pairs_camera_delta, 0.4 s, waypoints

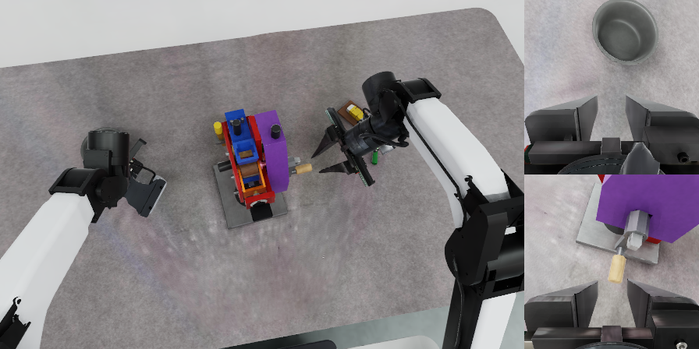R 121 -24 712, -63 40 66, -44 -89 12, 31. L -300 0 713, -30 -8 95, 56 -82 11, 29. Camera 748, 0 -39 -92

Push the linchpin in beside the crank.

R: position x=+29 y=-19 z=-4 rotation rx=+25.0 ry=+11.4 rz=-14.6 grip=+1 | L: position x=+0 y=+0 z=+0 rotation rx=-0.1 ry=+0.0 rz=+0.0 grip=-1
